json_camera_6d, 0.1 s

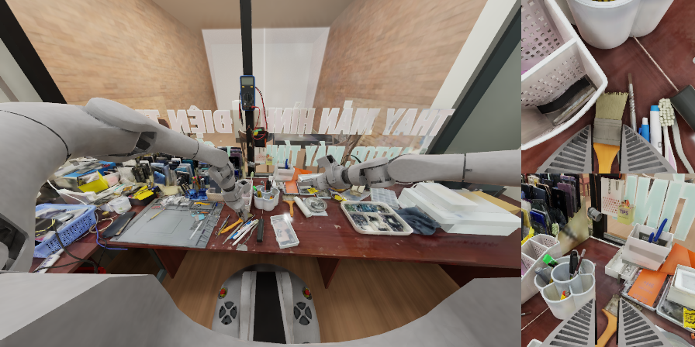R 210 47 739, -42 16 89, 86 -26 45, 25. L -96 237 789, 16 75 64, 76 32 -57, 33. Base. Camera 618, 0 -87 -50
{"right": {"position": [0.210, 0.047, 0.739], "rotation": [-0.302, -0.953, 0.024, 0.856, -0.260, 0.447], "gripper": 0.025}, "left": {"position": [-0.096, 0.237, 0.789], "rotation": [0.631, -0.582, 0.513, 0.759, 0.322, -0.566], "gripper": 0.033}, "base": [0.000, 0.000, 0.000]}

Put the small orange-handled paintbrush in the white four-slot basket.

{"right": {"position": [0.210, 0.047, 0.739], "rotation": [-0.302, -0.953, 0.024, 0.856, -0.260, 0.447], "gripper": 0.026}, "left": {"position": [-0.094, 0.240, 0.788], "rotation": [0.630, -0.579, 0.517, 0.759, 0.318, -0.569], "gripper": 0.027}, "base": [0.000, 0.000, 0.001]}
